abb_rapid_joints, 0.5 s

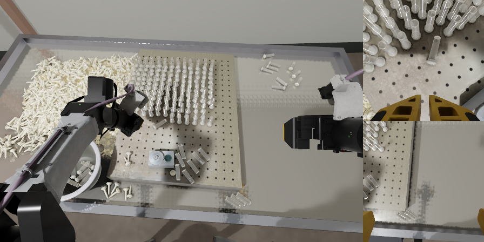R joints -14 76 98 -83 -6 -11, 273 -278 319, 49 0 -87, -1 -100 -1, 94. L joints -2 103 77 -38 21 31, 422 157 122, 39 -36 -85, -63 -78 5, 6. Camera 103 18 701, 47 -2 -88, -4 -100 0
T_ROB_R: MoveAbsJ [-13.7,76.2,97.6,-83.2,-6.5,-11.1], vmax, fine, tool0;
T_ROB_R: g_MoveTo 94.0;
T_ROB_L: MoveAbsJ [-2.1,102.9,76.7,-38.4,20.9,31.2], vmax, fine, tool0;
T_ROB_L: g_MoveTo 5.9;

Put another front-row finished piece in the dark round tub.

T_ROB_L: MoveAbsJ [-5.5,111.2,83.7,-42.0,18.5,35.8], vmax, fine, tool0;
T_ROB_L: g_MoveTo 28.1;
